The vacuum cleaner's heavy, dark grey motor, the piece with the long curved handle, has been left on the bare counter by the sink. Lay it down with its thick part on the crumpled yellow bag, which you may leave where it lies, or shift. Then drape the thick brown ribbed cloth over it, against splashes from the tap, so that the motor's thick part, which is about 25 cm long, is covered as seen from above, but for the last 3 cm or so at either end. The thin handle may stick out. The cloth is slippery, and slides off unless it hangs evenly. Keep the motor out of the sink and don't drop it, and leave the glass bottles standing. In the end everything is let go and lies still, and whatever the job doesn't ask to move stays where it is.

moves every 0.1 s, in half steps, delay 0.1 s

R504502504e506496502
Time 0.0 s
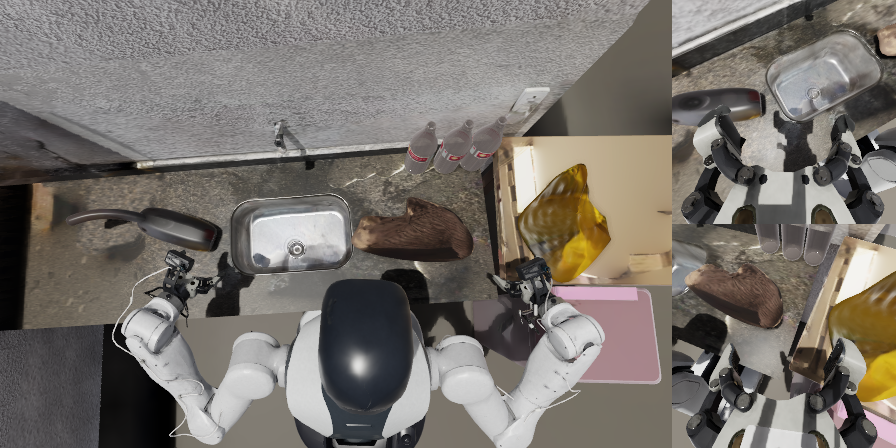C578 R605794277468558575592501539121e594794170 L387789281532560573591501459120e398790173

R519506511496500502500e522488507
R539514522490502505500e545472513
R558522535486504505500e563458522
R573530546482506505500e574446534
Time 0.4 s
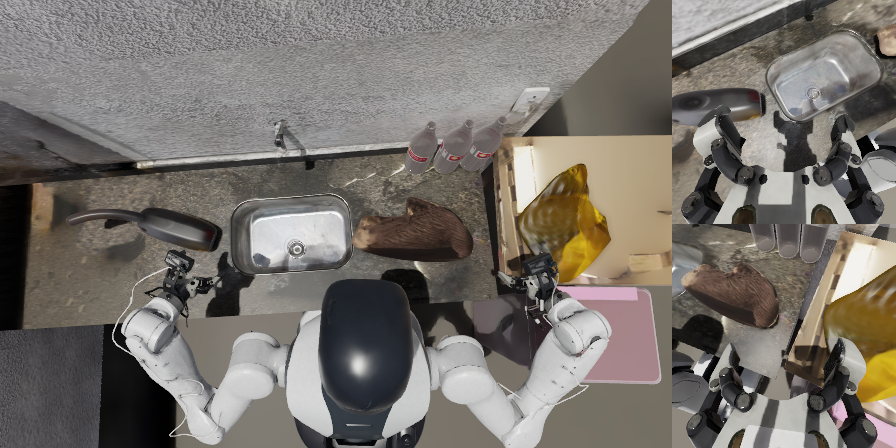C578 R611795280467560573592504538121e600790172 L387789281532560573591501459120e398790173

R583536555480508503500e581436545
R592540563478510501500e582428557
R596542566476512497500e578422570
R596542566476514493500e569420578
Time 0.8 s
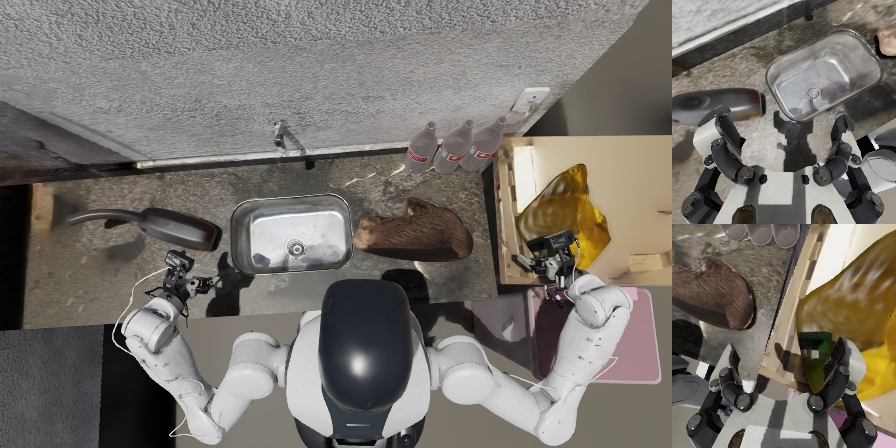C578 R628802292471569566594510531121e615778182 L387789281532560573591501459120e398790173

R594540565475514489500e557424583
R590536561477512487500e545430585
R581528555481512485500e533438582
R569520546485512485500e520450569
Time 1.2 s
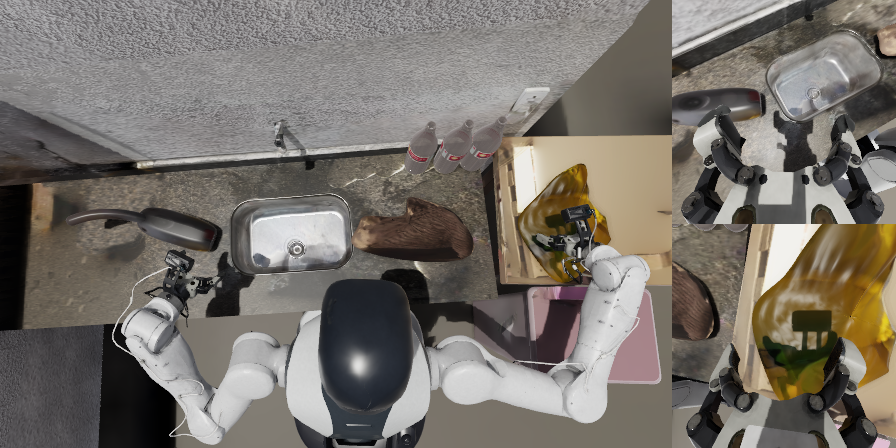C578 R647809305482580558598507521121e626764197 L387789281532560573591501459120e398790173

R550514535489508489500e511464553
R529508520494504492500e506478534
R512504507e503490514
R504502500
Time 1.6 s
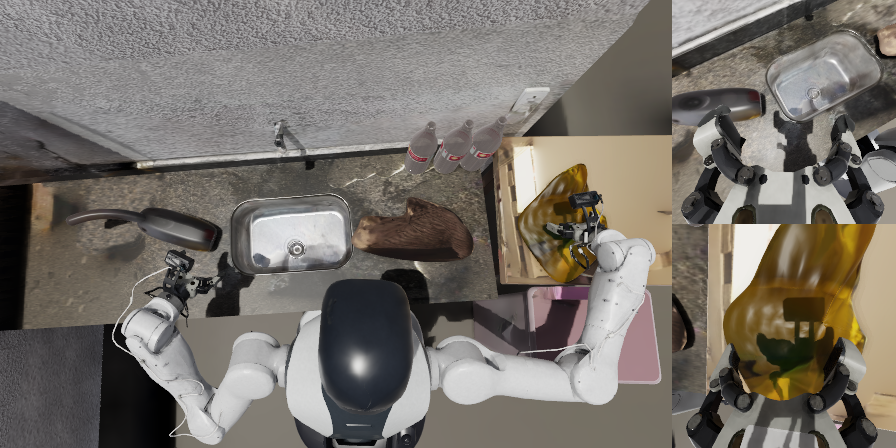C578 R655811311491584553599501516121e628757207 L387789281532560573591501459120e398790173

hold
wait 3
L500498502e498498500
L502496506500502500500e492496502
L505492512502506500500e484492507
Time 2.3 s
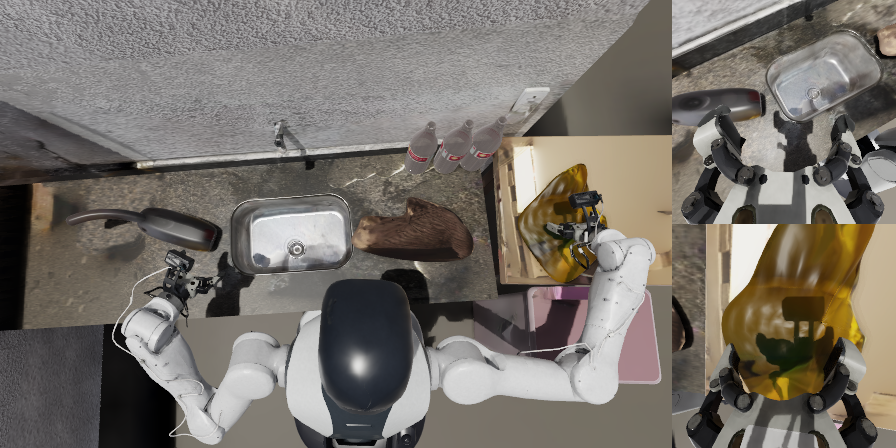C578 R656811311491584553599501515121e628757207 L387789281532560573591501459120e397790174

L509488517502508500500e477486509
L511484523502510500500e467480512
L516482529500512500500e459474516
L520480533500514500500e453470523
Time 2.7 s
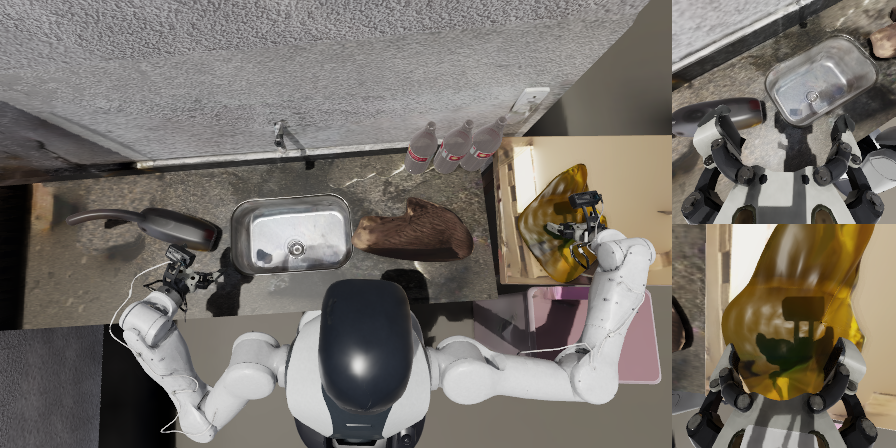C578 R656811311491584553599501515121e628757207 L389786285537559572588502453120e392787176

L524478537500518502500e450464527
L528476540500520500500e446458533
L535474544500520500500e444452537
L541476548500522500500e444446543
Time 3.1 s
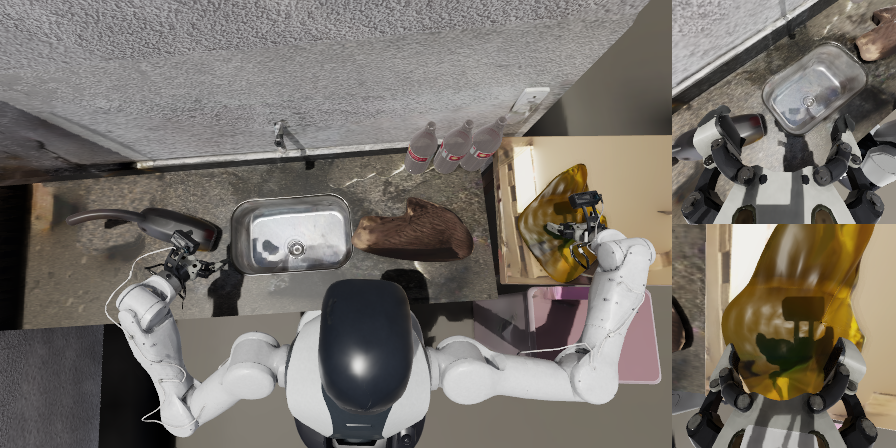C578 R656811311491584553599501515121e628757207 L395781293545558568582503443120e382779182

L547476549498522500500e445438551
L551480549496522500500e447432559
L557480551494524500500e450428567
L563484550492524502500e456424575
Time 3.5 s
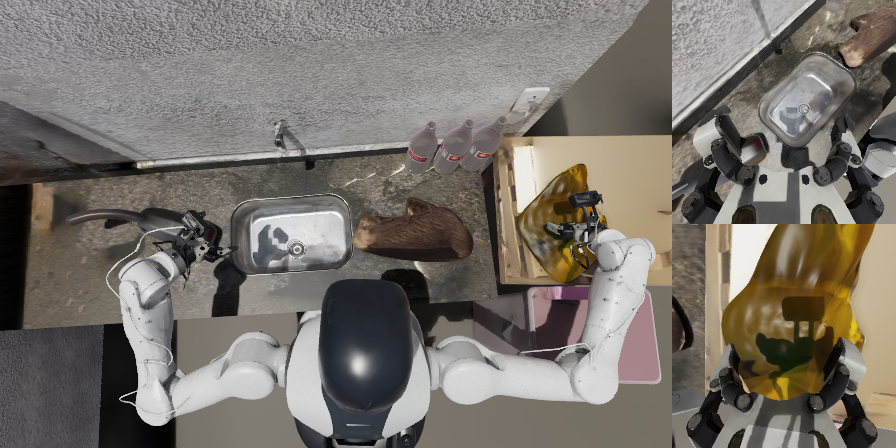C578 R656811311491584553599501515121e628757207 L405775303556558559572502430120e371767193

L569486552492524502500e465420580
L575492550490524503500e473418586
L579498549490522503500e483416591
L583502547490520503500e496414594
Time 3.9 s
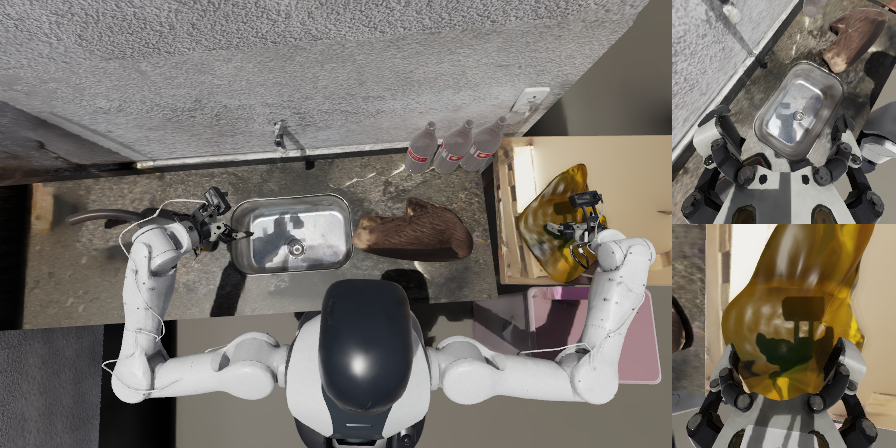C578 R656811311491584553599501515121e628757207 L420772313564561546558499419120e364751209

L587508545488520505500e506416600
L595514543488520505500e520416605
L597518540488520507500e532416606
L596522538488518509500e546420605
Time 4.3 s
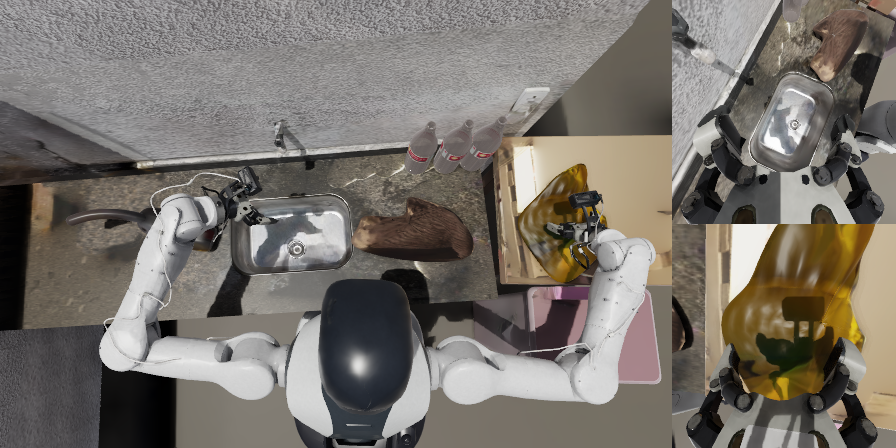C578 R656811311491584553599501515121e628757207 L439773322569566531546494411120e367734229

L602526536490518509500e558428605
L604538530490516509500e570434600
L606542526491516511500e582442595
L605546520493516510500e591448591
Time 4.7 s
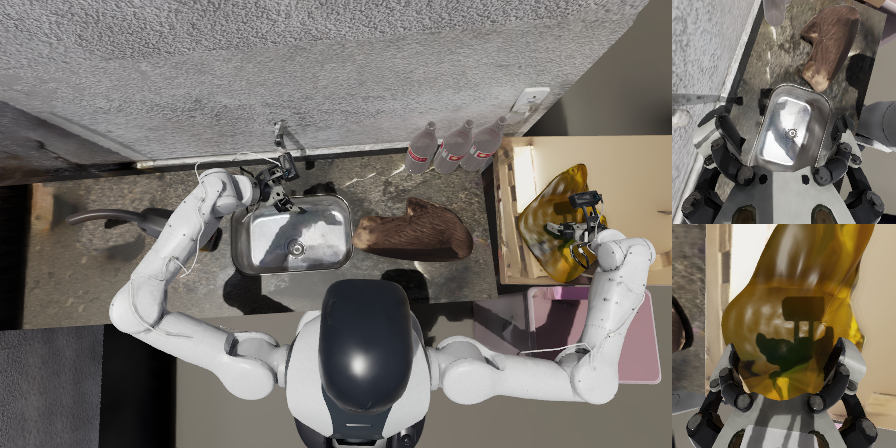C578 R656811311491584553599501515121e628757207 L460778329569570518535490407120e379719249

L607548516495514510500e599456582
L607554508497514512500e607464574
L608556504499516512500e612474568
L608558498499516510500e618482559
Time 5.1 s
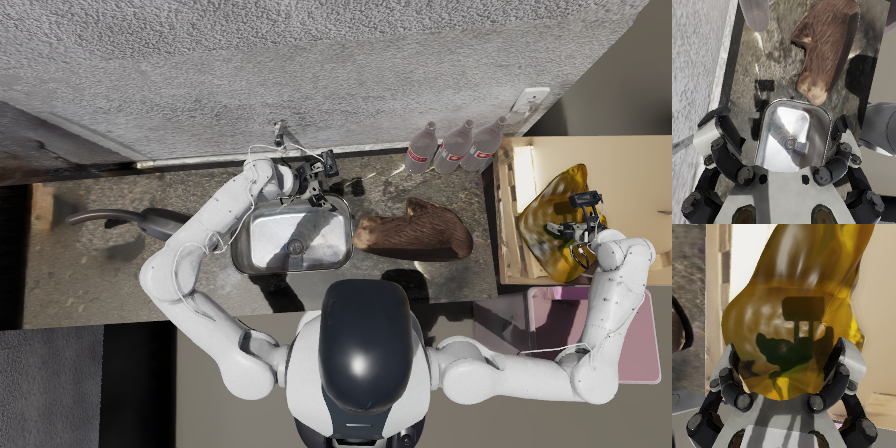C578 R656811311491584553599501515121e628757207 L483787331565575509525489404120e399711265

L606558492499516510500e619488549
L603560486501516510500e620494539
L603558480502516508500e616502529
L599558474504516508500e613508519
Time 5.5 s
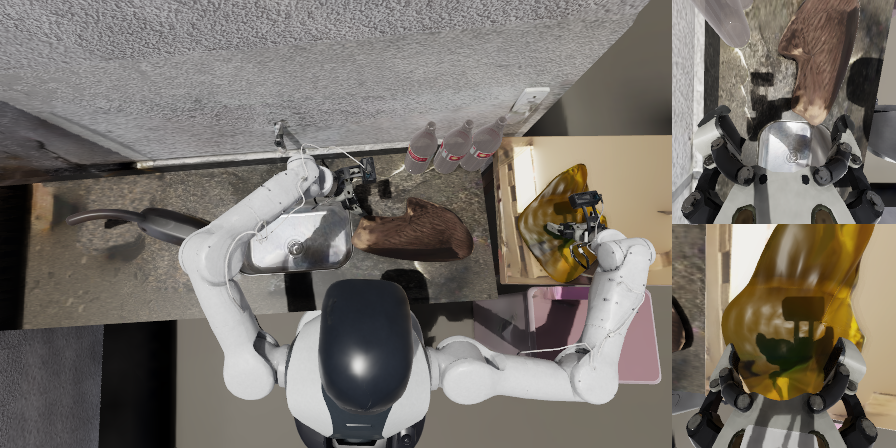C578 R656811311491584553599501515121e628757207 L505798329562579502515490402120e423708275

L596556470504516508500e611512512
L592554465504518506500e607516506
L588552461504518504500e600520498
L582550457504516504500e592520493
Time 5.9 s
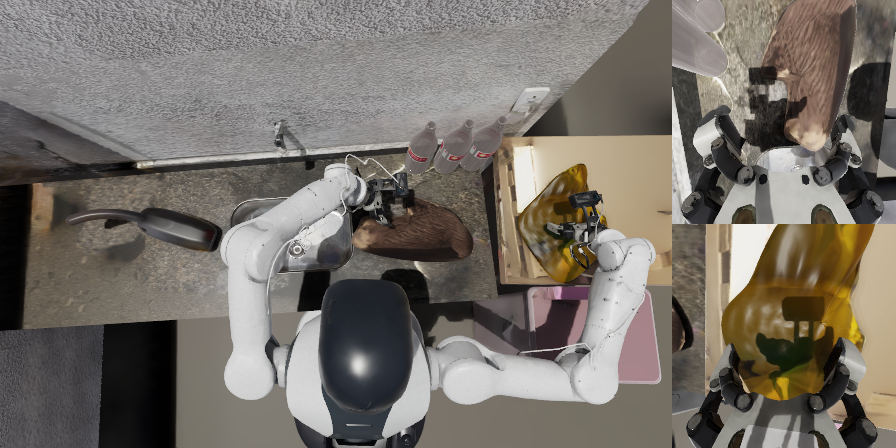C578 R656811311491584553599501515121e628757207 L525808323559581497503494400120e444711277

L578546455504516504500e584522489
L570540456504516502500e575522486
L564536456504514500500e567522484
L556534459504512502500e557520483
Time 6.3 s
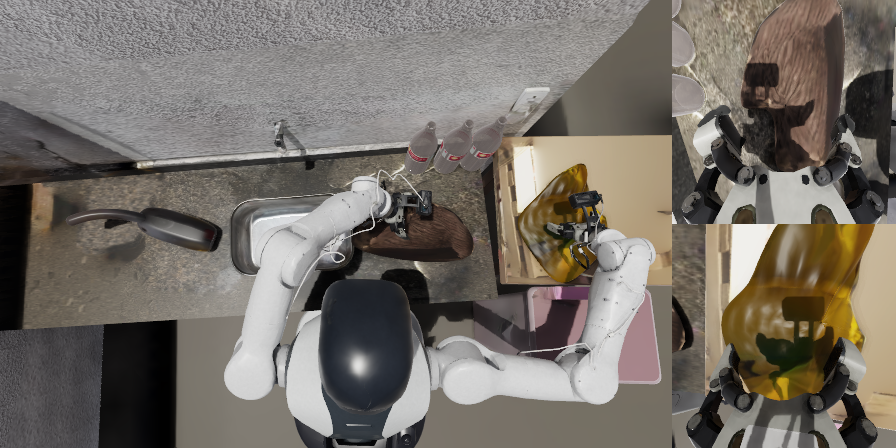C578 R656811311491584553599501515121e628757207 L540816313557582492492496400120e460715274

L548530461502512502500e549520483
L540524468502510500500e541516486
L531518474502508500500e531512488
L521514481e521510491
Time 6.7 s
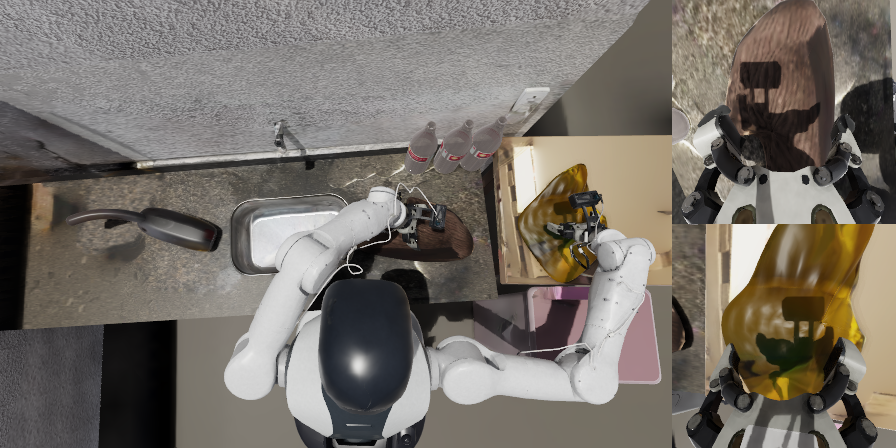C578 R656811311491584553599501515121e628757207 L550822306556582489485498401120e470718271

L513508489e512506495
L506504496e506504498
hold
hold
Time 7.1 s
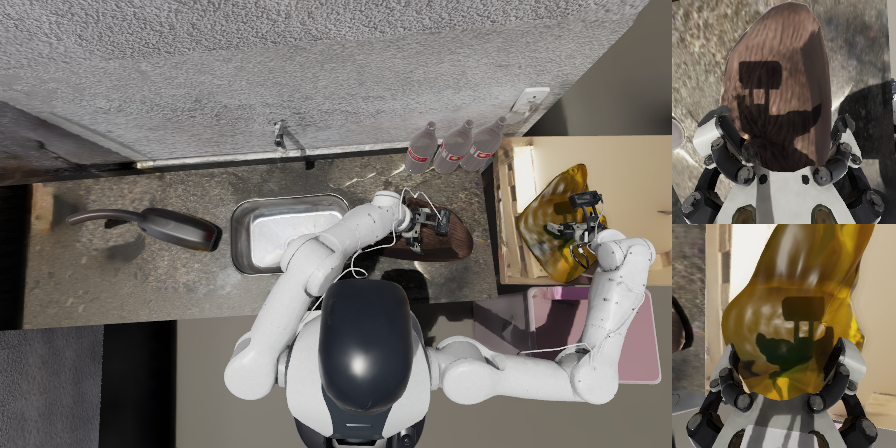C578 R656811311491584553599501515121e628757207 L552823303556582489483498401120e472719270

hold
hold
R500504500500500500460 L502504502500502498460
R500508500500500500460 L502506502500502498460
R500510500500500500460 L502510498500500500460
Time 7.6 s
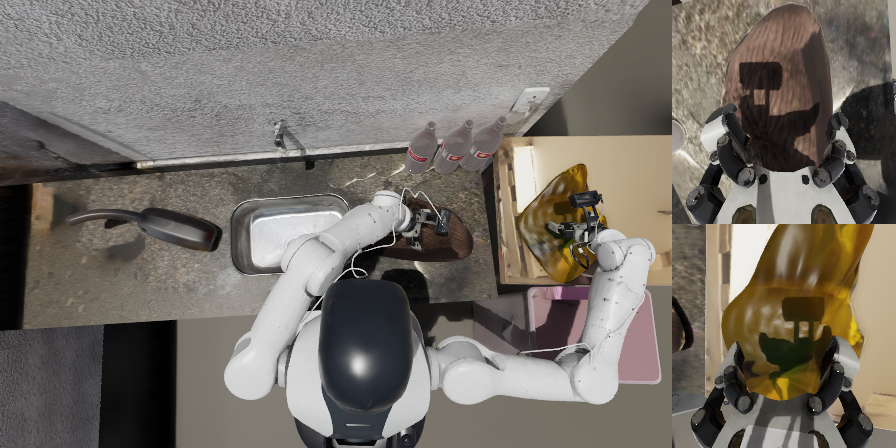C578 R656811311491584553599501515100e628757207 L552824304557582489483499401099e472720271

R500512498498500500460 L504508498500500500460e471516524
R500508498498500500461 L502506498500500500463e466518528
R500508500500500500475 L508502496496498496477
R500508500500500500490 L506506496498500498492
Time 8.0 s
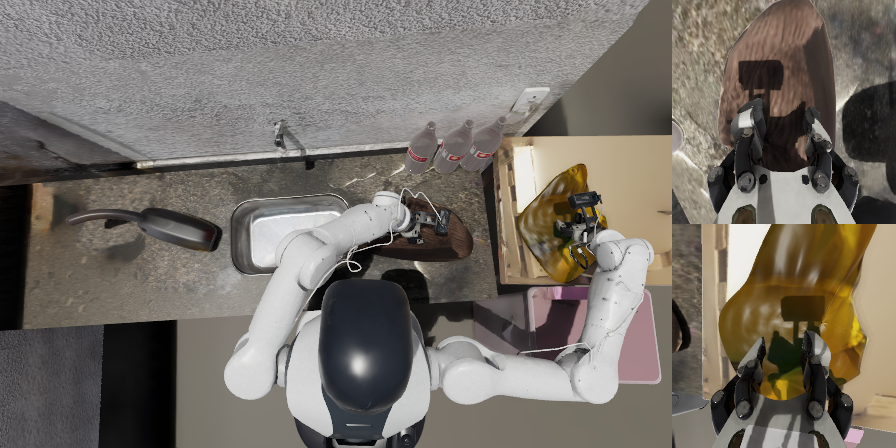C578 R656812311491584553599501515046e628757207 L552825304556582489483499401046e468722274

R500512498 L502510498e479520517
R500512498 L502510498e473524522
R500510498 L506502498
R500508498 L506504498
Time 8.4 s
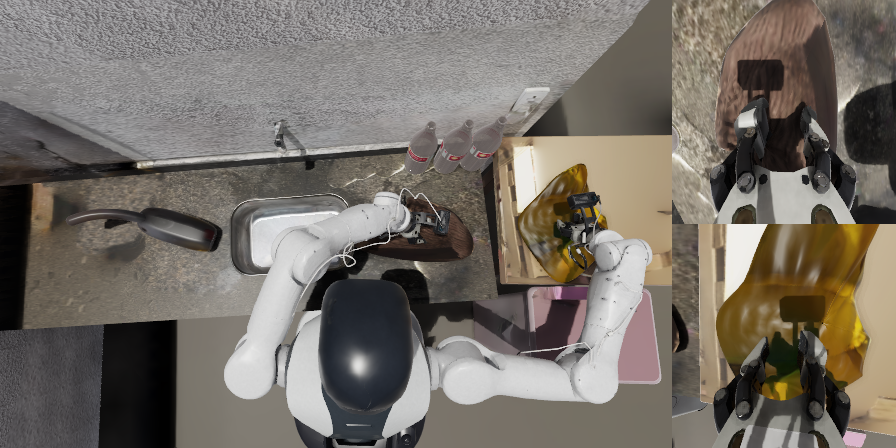C578 R656814311491584553599501515040e628757207 L553827304556582489483499402041e465725277

R498510500 L502506500e479520515
R498510500 L500510498e475526518
R500512498 L504506496
R500508498 L502504498
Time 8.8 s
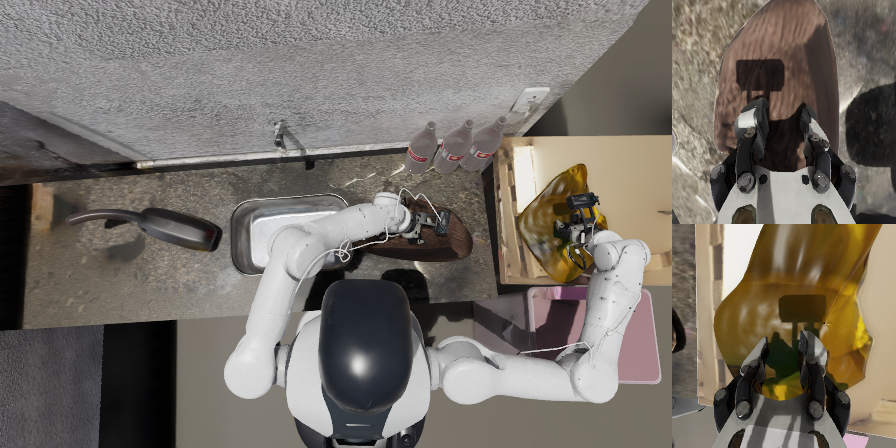C578 R656816311491584553599501515040e628757207 L553828304556582489483499402041e462729279

R500508498 L500506500
R498510500 L500508500e486520509
R498512500 L500510498e485522511
R500500500 L500500500500500500500
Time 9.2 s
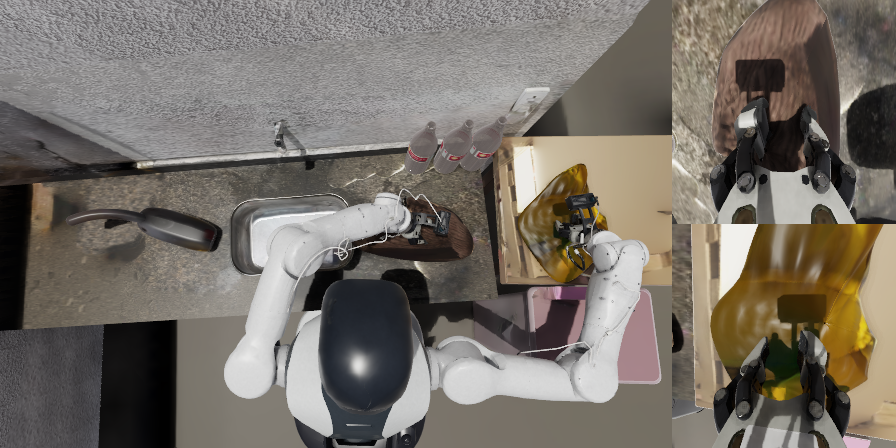C578 R656817311491584553599501515040e628757207 L553829304557582489483499402041e461731280

R500500500 L500500500
hold
hold
hold
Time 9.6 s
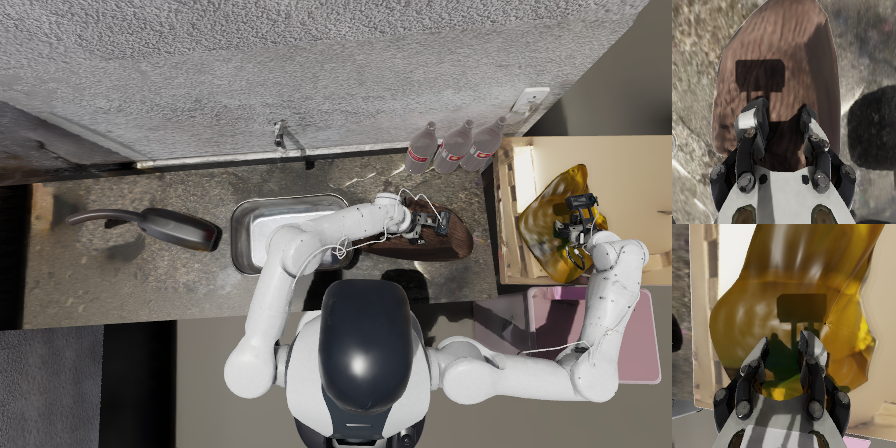C578 R656817311491584553599501515040e628757207 L553829304557582489483499402041e460732280

R498504500
R498508500
R498510500
R500510498
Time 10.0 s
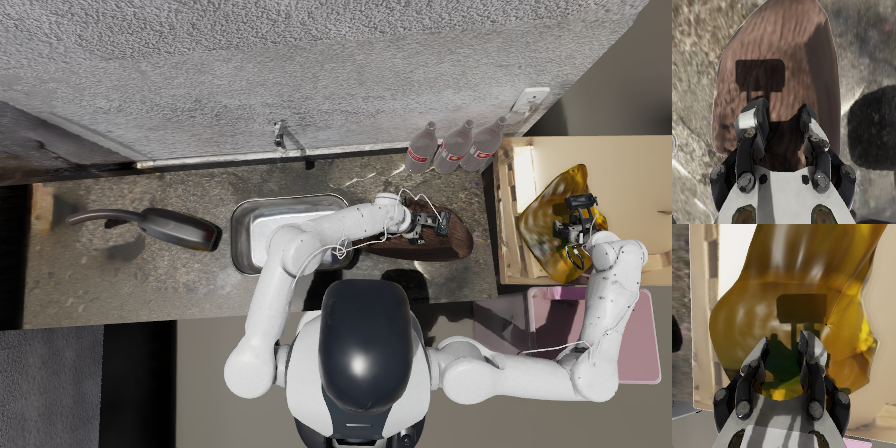C578 R656818311491584553599501515040e628756207 L553829304557582489483499402041e460732280

R500512498
R502514496
R500500500500500500500
R500500500
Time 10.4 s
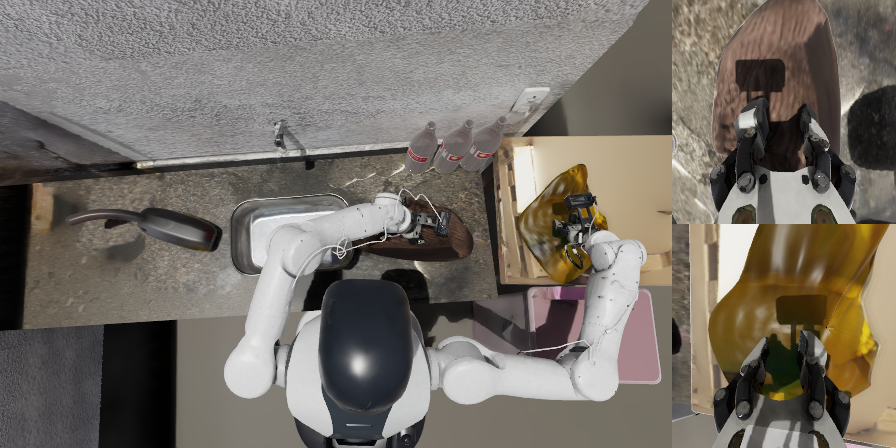C578 R656818312491584554599501515040e628756208 L553829304557582489483499402041e460732280

hold
hold
hold
hold
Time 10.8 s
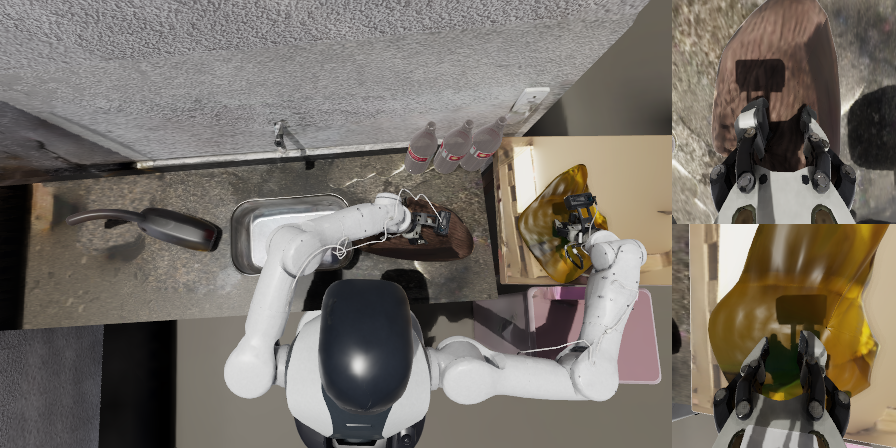C578 R656818312491584554599501515040e628756208 L553829304557582489483499402041e460732280

hold
R500502498500500500460 L500500500500500498460
R500502500500500500460 L500500500500500498460
R500500500500500500473 L500500498498498500473
R500500500500500500492 L500502498498498500482
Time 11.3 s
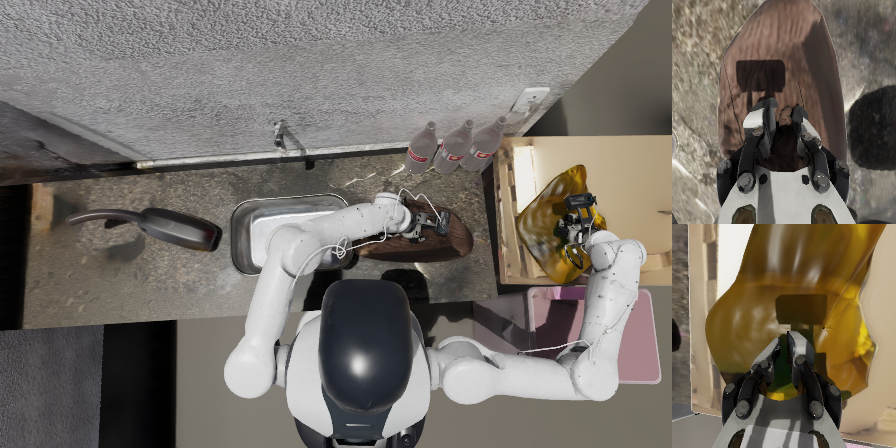C578 R656819312491584554599501515004e628756208 L553829304557582489483499402019e460732281

L500502500500500500482
L500500500500500500483
hold
R498498498 L498490500
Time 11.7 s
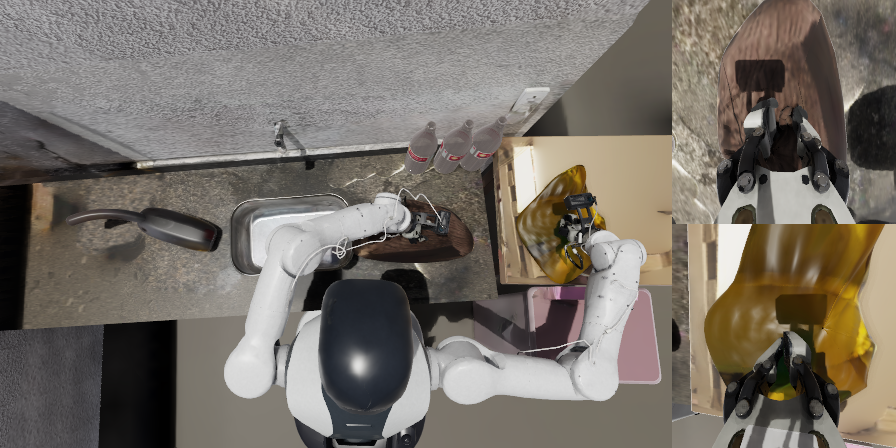C578 R656819312491584554599501515000e628756208 L553829304557582489483499402019e460731281

R498496498 L494478500
R500494498 L494468500
R500492498 L496462502
R500492498 L498462502e476486505
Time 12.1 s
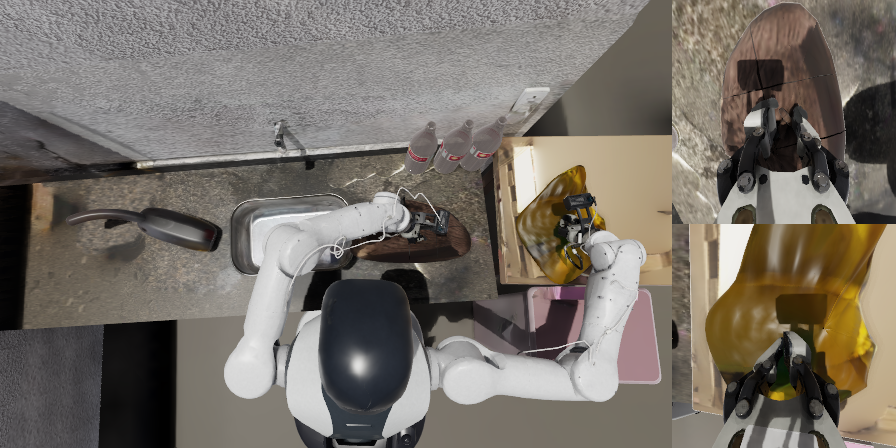C578 R656818312491584554599501515000e628757207 L552826304556582489483499401014e458729281

R500492498 L496464502500500498492e474490506
R500492498 L500464500
R498492498 L496466500
R500500500 L500500500
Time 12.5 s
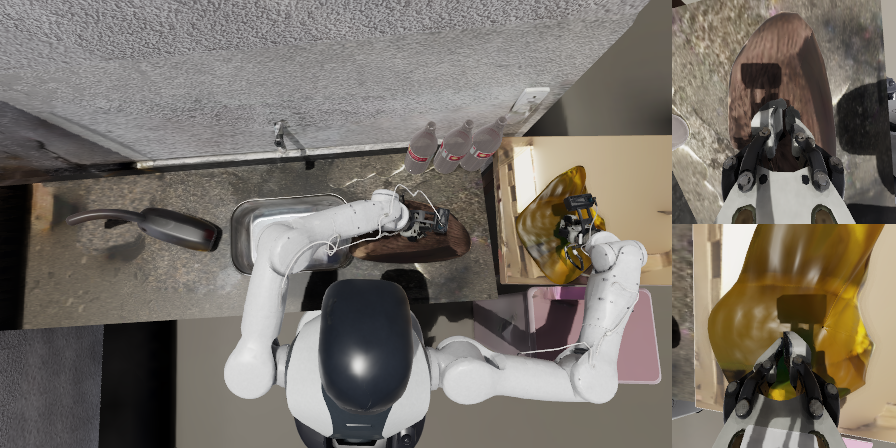C578 R655817311491584554599501515000e628757207 L551820304556582489483498401000e455727281

R500500500 L500500500
hold
L502490504
L502494502
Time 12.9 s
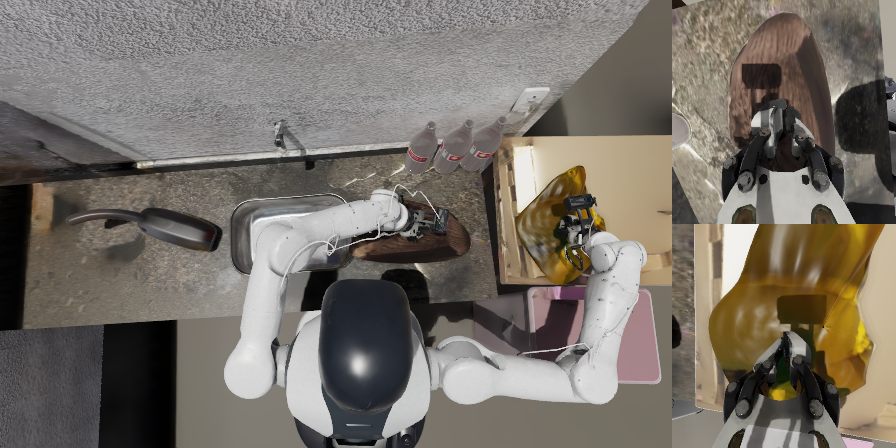C578 R655817311491584554599501515000e628757206 L550820304557582489483498401000e454726281

L502494500
L502494502
L502494502
L502496502
L502496502
